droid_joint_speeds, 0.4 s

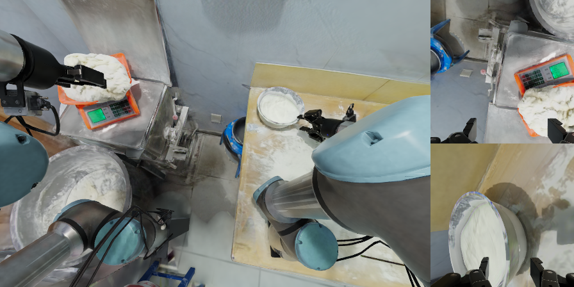R joints 34 -91 144 -141 -44 -181, 453 -358 102, 59 42 -69, -57 -39 -72, 54. L joints 73 -127 112 -103 -81 -15, 371 334 428, 48 1 -88, 0 100 2, 88. Camera 72 -2 767, 38 2 -92, 2 -100 -2

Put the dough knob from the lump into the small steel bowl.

[0.00, 0.00, 0.01, -0.01, 0.00, 0.00, 0.38, 0.00, 0.00, 0.00, 0.00, 0.00, 0.00, 0.00]
